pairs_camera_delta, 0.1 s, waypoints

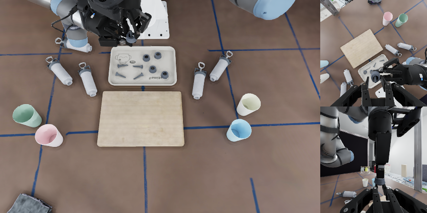R -98 -220 687, 85 49 -20, -53 76 -37, 19. L -91 -235 648, -4 41 91, -84 -50 19, 42. Camera 809, 4 -41 -91

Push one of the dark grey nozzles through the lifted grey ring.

R: position x=+0 y=+1 z=+1 rotation rx=+0.2 ry=+0.0 rz=+0.3 grip=-19 | L: position x=+0 y=-1 z=-1 rotation rx=-0.4 ry=+0.2 rz=-0.4 grip=+1
